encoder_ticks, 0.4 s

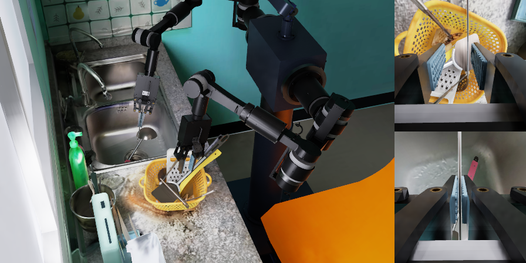R joints 1 59 -76 91 65 -30, 552 -119 71, 30 31 -90, 93 -28 21, 4. L joints -23 47 -88 86 -100 35, 464 294 186, 22 8 -97, 96 18 23, 31. Camera 767 1508 1439, -20 -73 -66, -96 27 0
2056,2719,1178,3083,2789,1704,4,1791,2585,1047,3024,907,2441,31

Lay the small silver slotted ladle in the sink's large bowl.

1934,2776,1308,2971,2691,1733,0,1832,2474,996,3102,914,2478,35
